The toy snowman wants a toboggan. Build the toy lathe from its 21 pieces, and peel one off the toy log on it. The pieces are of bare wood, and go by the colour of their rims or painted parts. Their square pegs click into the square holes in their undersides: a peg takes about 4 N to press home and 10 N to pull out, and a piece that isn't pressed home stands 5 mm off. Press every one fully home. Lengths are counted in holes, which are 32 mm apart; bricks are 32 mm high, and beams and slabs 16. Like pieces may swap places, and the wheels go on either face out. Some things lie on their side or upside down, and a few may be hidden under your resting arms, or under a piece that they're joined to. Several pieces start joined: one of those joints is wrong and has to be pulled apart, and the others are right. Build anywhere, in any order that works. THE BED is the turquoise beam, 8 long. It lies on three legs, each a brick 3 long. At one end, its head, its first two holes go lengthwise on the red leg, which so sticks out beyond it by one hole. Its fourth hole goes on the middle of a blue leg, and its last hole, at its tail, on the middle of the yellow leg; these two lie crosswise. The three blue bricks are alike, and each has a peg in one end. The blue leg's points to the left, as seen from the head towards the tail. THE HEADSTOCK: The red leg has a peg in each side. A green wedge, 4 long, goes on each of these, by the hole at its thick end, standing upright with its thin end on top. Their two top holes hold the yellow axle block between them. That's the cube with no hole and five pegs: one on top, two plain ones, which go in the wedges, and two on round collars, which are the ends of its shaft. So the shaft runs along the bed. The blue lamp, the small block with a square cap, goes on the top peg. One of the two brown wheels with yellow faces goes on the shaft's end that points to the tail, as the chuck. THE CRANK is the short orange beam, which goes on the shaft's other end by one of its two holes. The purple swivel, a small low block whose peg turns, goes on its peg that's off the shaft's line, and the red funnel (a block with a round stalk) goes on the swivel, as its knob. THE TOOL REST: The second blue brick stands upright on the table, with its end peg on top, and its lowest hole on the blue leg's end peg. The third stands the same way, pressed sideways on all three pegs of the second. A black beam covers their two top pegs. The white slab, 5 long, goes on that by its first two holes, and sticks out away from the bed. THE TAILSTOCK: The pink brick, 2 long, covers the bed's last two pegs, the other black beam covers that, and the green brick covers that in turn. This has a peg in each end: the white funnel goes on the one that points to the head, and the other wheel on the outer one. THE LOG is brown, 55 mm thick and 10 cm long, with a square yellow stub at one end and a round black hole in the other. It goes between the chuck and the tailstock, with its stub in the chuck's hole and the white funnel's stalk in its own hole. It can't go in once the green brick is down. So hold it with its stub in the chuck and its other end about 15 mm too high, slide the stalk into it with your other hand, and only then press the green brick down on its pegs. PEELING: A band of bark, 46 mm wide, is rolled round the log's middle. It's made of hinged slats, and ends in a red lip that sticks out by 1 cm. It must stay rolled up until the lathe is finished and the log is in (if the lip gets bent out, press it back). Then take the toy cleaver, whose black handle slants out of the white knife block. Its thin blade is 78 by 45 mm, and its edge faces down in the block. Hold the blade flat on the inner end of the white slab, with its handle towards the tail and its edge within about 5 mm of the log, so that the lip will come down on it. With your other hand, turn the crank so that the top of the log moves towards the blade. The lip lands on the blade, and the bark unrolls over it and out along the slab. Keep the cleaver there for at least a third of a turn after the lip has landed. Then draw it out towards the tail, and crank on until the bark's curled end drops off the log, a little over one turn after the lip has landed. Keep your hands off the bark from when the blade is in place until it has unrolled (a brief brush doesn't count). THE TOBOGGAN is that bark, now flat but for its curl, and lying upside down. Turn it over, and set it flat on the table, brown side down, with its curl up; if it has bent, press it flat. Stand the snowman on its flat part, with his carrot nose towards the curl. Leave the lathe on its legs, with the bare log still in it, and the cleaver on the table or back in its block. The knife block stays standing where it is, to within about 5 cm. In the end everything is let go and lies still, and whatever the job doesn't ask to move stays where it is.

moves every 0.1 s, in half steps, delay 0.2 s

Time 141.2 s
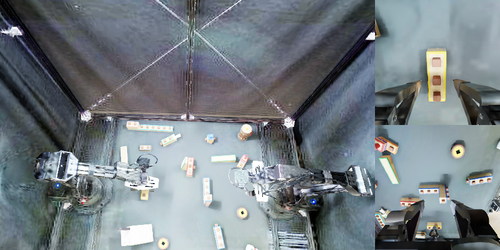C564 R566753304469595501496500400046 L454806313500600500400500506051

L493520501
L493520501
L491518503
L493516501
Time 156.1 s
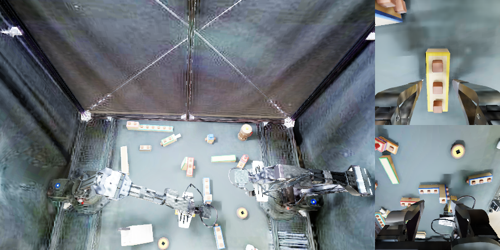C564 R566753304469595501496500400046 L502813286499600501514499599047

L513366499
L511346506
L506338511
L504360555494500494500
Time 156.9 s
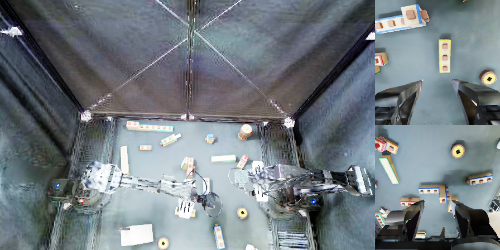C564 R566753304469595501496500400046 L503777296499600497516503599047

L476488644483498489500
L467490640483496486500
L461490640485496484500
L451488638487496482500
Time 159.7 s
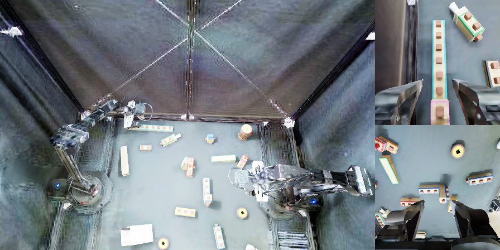C564 R566753304469595501496500400046 L447800401555584498507497600047

L503514486493500499500
L503512489494500500500
L501512487494500500500
L500512489494500500500
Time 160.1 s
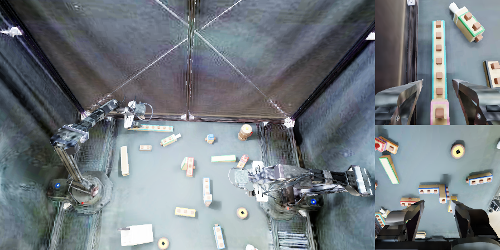C564 R566753304469595501496500400046 L447800401555583498507497600047

L503510489
L503512489494500500500
L501512490494500500500
L501510490
L501512487494500500500
L501512487494500500500
L501512490494500500500
L503510489
L501510490
L503512489494500500500
L501512490494500500500
L501512490494500500500
L503510489
L501512490494500500500
L501512490494500500500
L503510489
L504518490494500500500
L510522490
L517532489
L523540489
L526546489494500500500
L524546487493500499500
L518536487493500499500
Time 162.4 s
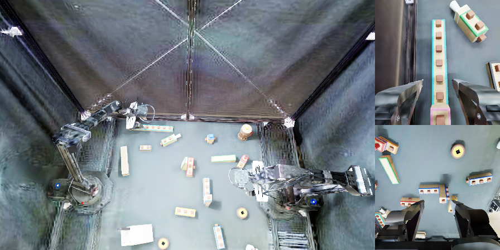C564 R566753304469595501496500400046 L450804401555584498507497600047

L516532487
L514530489
L514526489
L514524489
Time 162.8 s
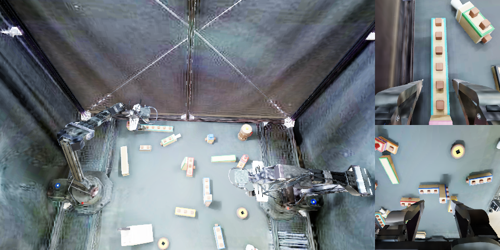C564 R566753304469595501496500400046 L453808401555583498507498600047

L511524489
L510520490
L510520490
L510520490
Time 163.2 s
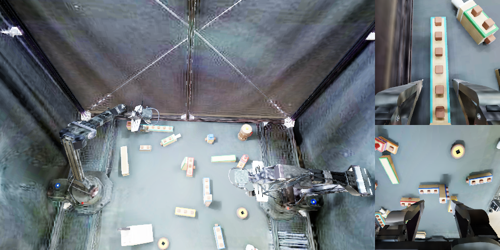C564 R566753304469595501496500400046 L455811401555583498507498600047

L509516492
L507510490
L503508492
L503508492
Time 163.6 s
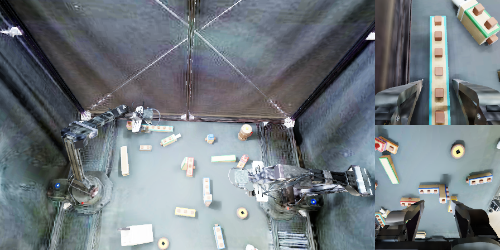C564 R566753304469595501496500400046 L456812401555583497507498600047

L503508492
L503508492
L503508492
L503508492
L503508492
L503510492
L503508492
L503510492
L503508492
L503508492
L503508492
L503508492
L503508492
L503508492
L503508492
L503508492
L503508492
L503508492
L503508492
L503508492
L503508492
L501506493
L501506493
L501506493
L501506493
L501506493
L503504494
L503504494
L503504494
L501504496
L501504496
L501502496
L500504494
L501502496
L500502497
L500502497
L501502496
L499504496
L500502497
L499502496
L500502497
L500502497
L500502497
L500502497
L500502497
L500502497
L500502497
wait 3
L499500499
L499500499500500500460
L497500500500500500460
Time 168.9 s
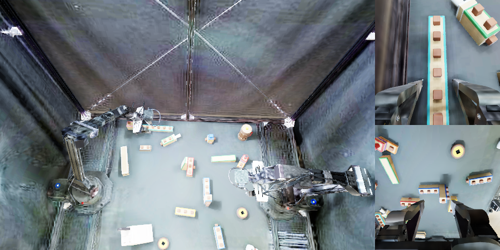C564 R566753304469595501496500400046 L456813400556583496507500600047

L499498501500500500467
L499498501500500500470
L499498501500500500470
L499498501500500500470
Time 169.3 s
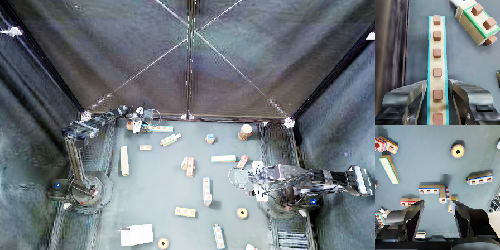C564 R566753304469595501496500400046 L456813400556583496507500600031

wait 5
L500484503
L501468501
L503434506
L508398514506502497490
L514358520507502493490
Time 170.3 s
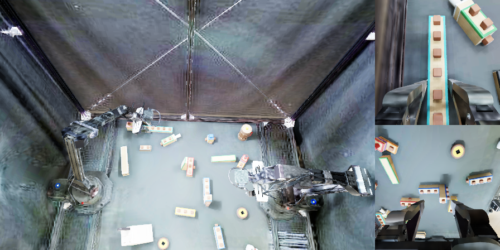C564 R566753304469595501496500400046 L456812398555583493507503600031

L514336520507502493490
L513326507507502496490
L510324499508500500490
L540352466507498507490
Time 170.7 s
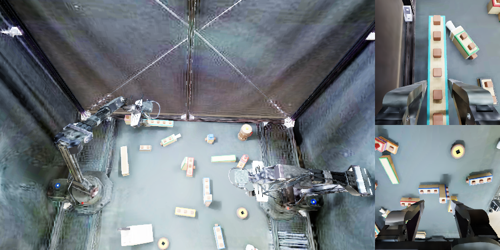C564 R566753304469595501496500400046 L457792400556583492508504600031

L573380440507498513490
L602426416507500513490
L614454405508500509490
L611472399508498506490
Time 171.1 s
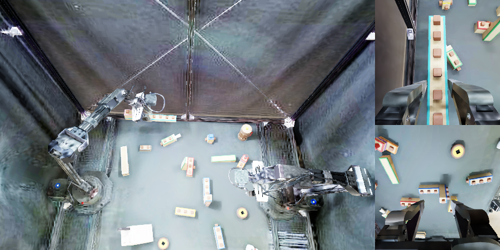C564 R566753304469595501496500400046 L464772393550586493504505600031

L607472400511496503490
L600470393513498499490
L596470389513498496490
L587468380511498492490
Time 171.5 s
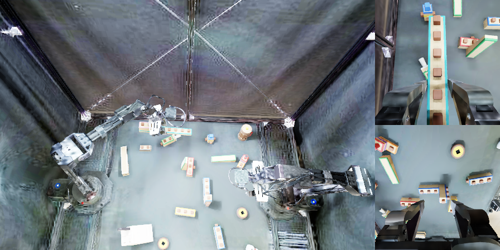C564 R566753304469595501496500400046 L483771374543590495502505600031

L580468376510498490490
L572466370509500489490
L566466368507500487490
L560468365507502484490
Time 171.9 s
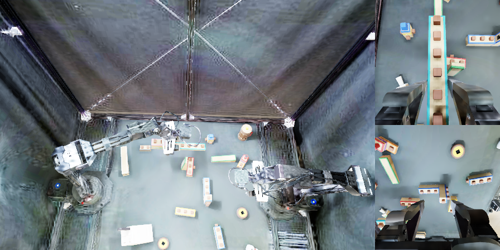C564 R566753304469595501496500400046 L498769352544590499500501600031

L555466362504502482490
L562492375503504480490
L569520387502504482490
L577568433501502487490
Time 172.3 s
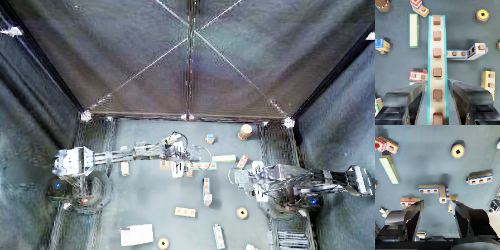C564 R566753304469595501496500400046 L509767327550587500500500600031

L579608467501502493490
L571622498
L561620505
L540584506
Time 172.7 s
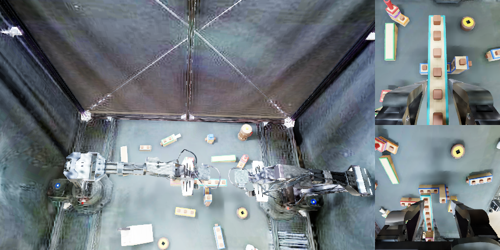C564 R566753304469595501496500400046 L521781314554584499502500600031

L521554504
L511530503
L507520501
L506508503
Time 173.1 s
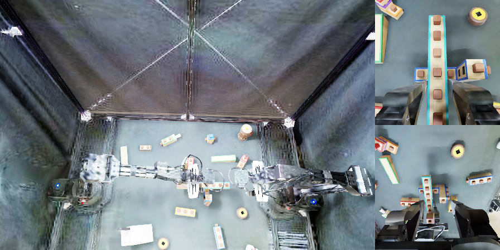C564 R566753304469595501496500400046 L527796314554584499501500600031

L506500503
L506496503
L506494503
L506496503
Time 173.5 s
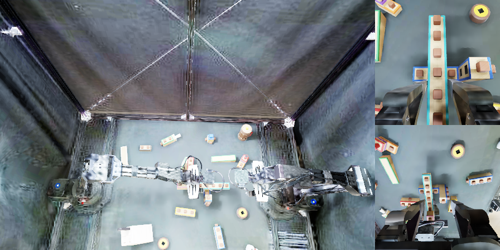C564 R566753304469595501496500400046 L527799314555584499501500600031

L503498500
L503496500
L503496500
L503496503
L503496503
L503496500
L503496503
L503496503
L503496503
L503496503
L503496500
L503496500
L501496501
L501496501
L501496501
L501496501
L501496501
L501496501
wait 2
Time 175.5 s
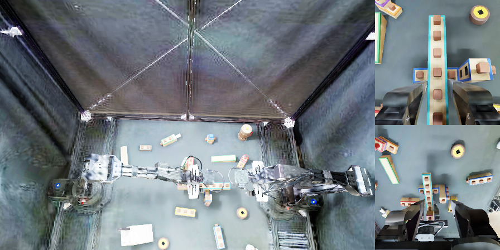C564 R566753304469595501496500400046 L527798314556583499501500600031

L501502501
L503508500
L503512500
L501518501500498500490
L500520503
L500520500
L497520500
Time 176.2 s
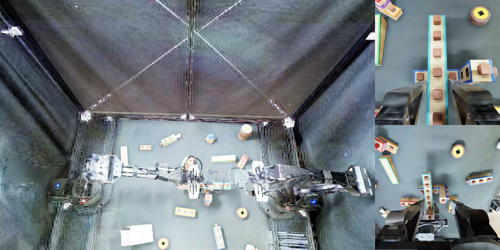C564 R566753304469595501496500400046 L528799315557582500502499600031

L497518500
L496520499
L499520499
L499520499
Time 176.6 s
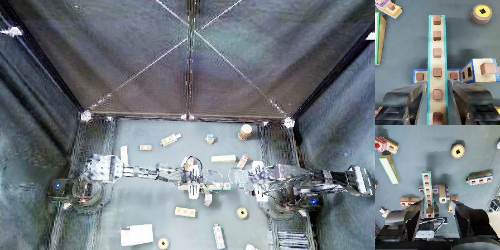C564 R566753304469595501496500400046 L528801315557582500502499600031

L497518500
L496514499
L496512499
L496512499
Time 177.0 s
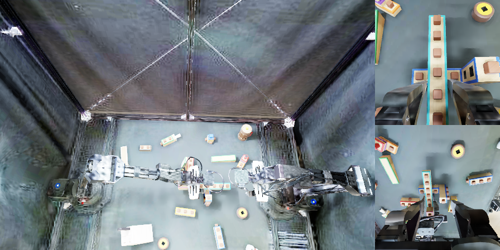C564 R566753304469595501496500400046 L528803315557582500501499600031

L494512500
L494512500
L496512499
L496512499
L496512499
L496512499
L496510501
L496512499
L496510499
L496512499
L494512500
L496510499
L494512500
L494512500
L496512499
L494512500
L496512499
L494512500
L496510501
L496512499
L496512499
L496510501
L493510499
L490508496499500507490
L489506494500500508490
L486504494499500510490
L484500496499500510490
L487498493499500507490
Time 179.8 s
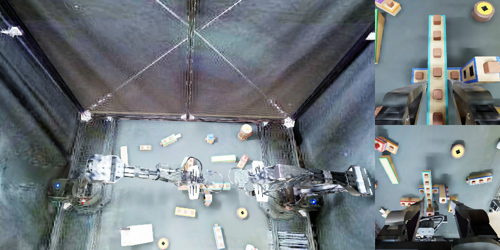C564 R566753304469595501496500400046 L528803315556583500501499600031

L490496496499500504490
L492494494499500504490
L500494494500500500490
L510494496500500494490
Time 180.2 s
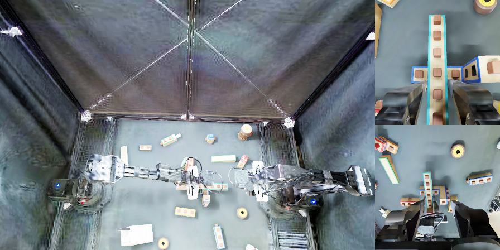C564 R566753304469595501496500400046 L526804315552585500501499600031

L517496500499498490490
L521500499499498487490
L506508500500500497490
L490512499500500506490
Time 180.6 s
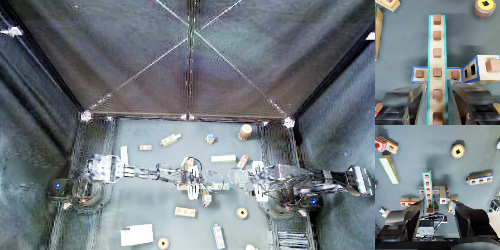C564 R566753304469595501496500400046 L527803315555584500501499600031

L480514500500500511490
L477512500499500513490
L490510499499500504490
L503508503499500499490
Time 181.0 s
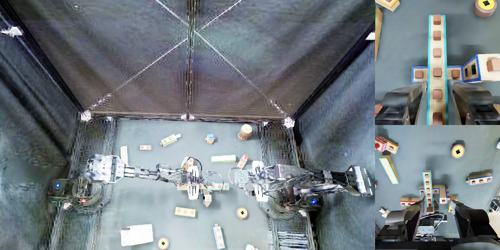C564 R566753304469595501496500400046 L527804315554584500501499600031

L510508501500500494490
L514512503500498492490
L500514503500498500490
L487516501499500507490
